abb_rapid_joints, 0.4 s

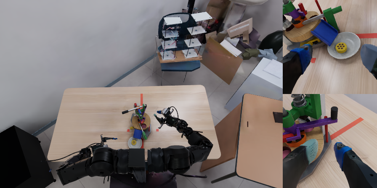R joints 28 50 -61 71 42 24 17, 352 -107 161, 60 73 -34, 77 -64 0, 25. L joints 17 -63 34 79 7 -13 -61, 156 151 144, 33 -91 -25, -91 -24 -33, 61. Camera -131 -18 1224, 52 1 -86, -2 -100 -2
T_ROB_R: MoveAbsJ [28.2,49.5,-60.9,70.9,41.7,23.5,17.2], vmax, fine, tool0;
T_ROB_R: g_MoveTo 24.7;
T_ROB_L: MoveAbsJ [17.2,-62.5,34.4,78.9,6.7,-13.2,-60.7], vmax, fine, tool0;
T_ROB_L: g_MoveTo 61.0;

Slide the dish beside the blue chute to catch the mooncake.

T_ROB_R: g_MoveTo 24.8;
T_ROB_L: MoveAbsJ [20.1,-64.1,33.1,75.0,-5.1,-22.0,-70.3], vmax, fine, tool0;
T_ROB_L: g_MoveTo 76.7;
